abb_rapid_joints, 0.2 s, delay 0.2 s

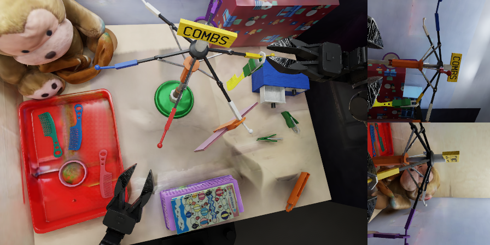R joints -27 -40 18 -73 -40 -1 71, 541 -191 305, 30 95 -9, 95 -30 0, 25. L joints 23 20 -22 -69 31 -71 -29, 303 160 177, 81 -48 35, -52 -85 5, 36. Camera 325 142 731, 16 -19 -97, -15 -97 17
T_ROB_R: MoveAbsJ [-27.5,-40.3,18.0,-72.8,-39.7,-0.9,71.3], vmax, fine, tool0;
T_ROB_R: g_MoveTo 24.8;
T_ROB_L: MoveAbsJ [22.6,20.0,-22.2,-68.7,31.3,-71.4,-29.0], vmax, fine, tool0;
T_ROB_L: g_MoveTo 35.6;

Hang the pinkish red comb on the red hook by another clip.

T_ROB_R: MoveAbsJ [-27.0,-42.9,17.0,-69.1,-40.2,-3.2,76.4], vmax, fine, tool0;
T_ROB_R: g_MoveTo 43.1;
T_ROB_L: MoveAbsJ [35.7,23.2,-13.1,-87.0,15.0,-50.7,-9.0], vmax, fine, tool0;
T_ROB_L: g_MoveTo 35.7;
